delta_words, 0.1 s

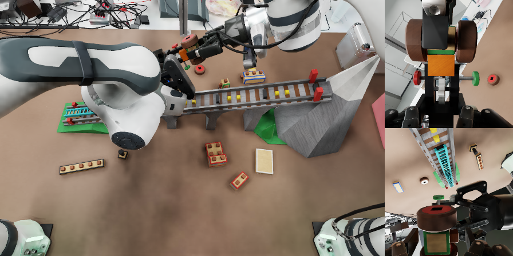R 13 501 509, -87 50 -1, -19 -34 -92, 69. L -54 546 511, 19 31 93, 50 79 -36, 47. Camera 847, 2 89 45, 100 -3 0

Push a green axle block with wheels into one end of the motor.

R right 23 up 12 near 2 tipaway 0 close 1 L left 1 tipaway 0 close 40
